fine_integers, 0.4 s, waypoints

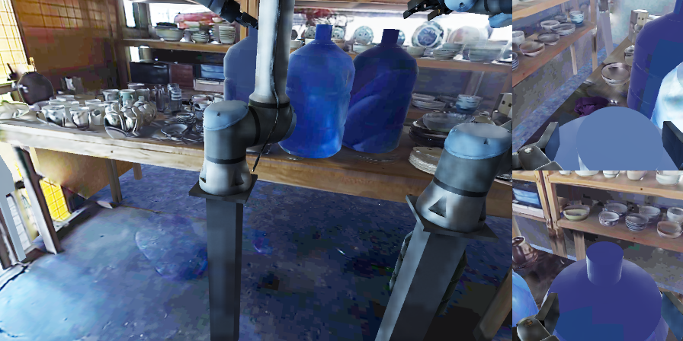R 428 -213 482, 81 38 -44, 42 -91 0, 87. L 543 322 422, 43 -79 -44, -88 -47 0, 88. Camera -714 79 407, 89 16 -43, 20 -98 5
42809,-21292,48207,-24264,-5388,-15135,8698,54257,32241,42229,19592,-11743,12248,8760

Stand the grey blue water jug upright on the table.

42813,-21293,48193,-24258,-5384,-15146,8734,51549,37255,44956,19629,-11695,12178,8760
